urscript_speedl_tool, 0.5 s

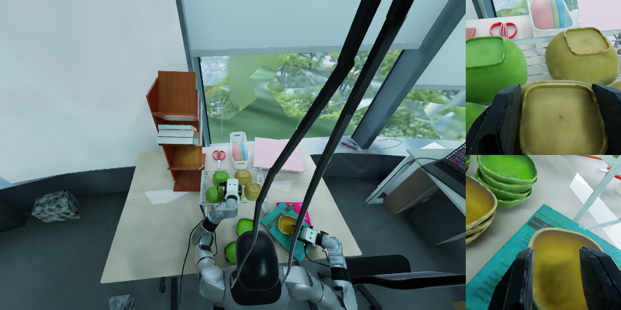R 257 890 341, -80 35 49, 36 -37 86, 31. L -3 801 529, 8 37 93, 100 -1 -9, 48. Camera 1021, -1 74 67, 100 1 0

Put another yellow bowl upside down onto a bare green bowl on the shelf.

speedl(in_tool([-0.042, -0.039, 0.050, 0.07, -0.08, 0.03]), a=5) # right
rq_move(176) # right
speedl(in_tool([-0.025, 0.000, 0.008, 0.00, 0.00, 0.00]), a=5) # left
rq_move(221) # left
